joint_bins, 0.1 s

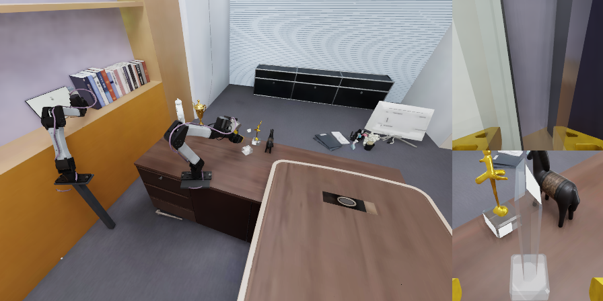R joints -48 64 34 4 13 6, 211 -691 181, 42 -80 -43, -89 -46 1, 77. L joints 9 118 88 33 -30 0, 584 579 291, 78 63 4, 63 -78 3, 31. Camera -829 -583 908, 77 -1 -64, -2 -100 -1

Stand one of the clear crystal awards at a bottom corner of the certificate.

128 128 128 129 128 128 210 128 129 128 126 128 128 65
